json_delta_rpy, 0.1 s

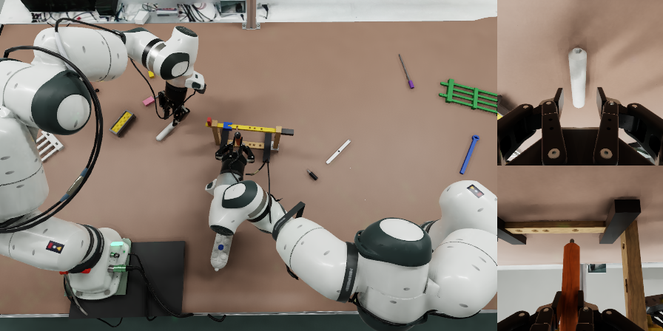R 354 64 107, 94 -12 -33, 12 99 0, 21. L 470 323 52, -38 32 -87, -65 -76 1, 44. Camera -85 30 1055, 34 0 -94, -1 -100 0

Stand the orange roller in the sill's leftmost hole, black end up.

{"right": {"position": {"x": 0.4, "y": 0.1, "z": -1.0}, "grip": 0.00}}
